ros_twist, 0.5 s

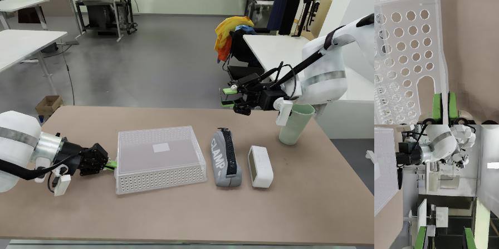R 478 -121 242, -22 98 0, 0 0 100, 36. L 391 237 24, 19 -81 -56, -13 55 -83, 6. Camera -62 3 566, 78 -1 -62, 0 -100 2

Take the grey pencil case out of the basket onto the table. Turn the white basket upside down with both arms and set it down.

right_twist: {linear: {x: 0.000, y: 0.000, z: 0.000}, angular: {x: 0.00, y: 0.00, z: 0.00}}
right_gripper: {position: 0.036}
left_twist: {linear: {x: -0.001, y: 0.000, z: -0.002}, angular: {x: 0.01, y: 0.00, z: 0.00}}
left_gripper: {position: 0.000}
